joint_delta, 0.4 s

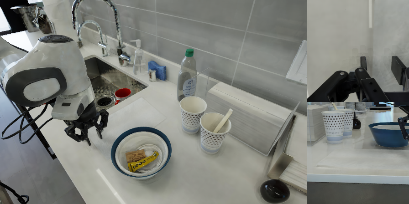R joints -29 -3 25 -160 3 158 93, 377 -30 25, 0 0 -100, 99 -15 0, 39. Camera 215 -464 505, 57 53 -63, 65 -76 -4

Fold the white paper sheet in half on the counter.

R494525499500474524518501
